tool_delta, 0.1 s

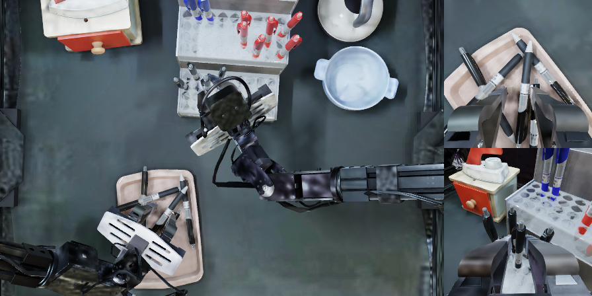R -19 714 122, -48 38 79, 84 -3 53, 13. L -107 827 -104, 20 92 33, 86 -1 -52, 26. Camera 852, 1 100 2, 100 -1 0

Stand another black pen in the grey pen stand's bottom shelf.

R500500500500500500515 L500500500500500500474
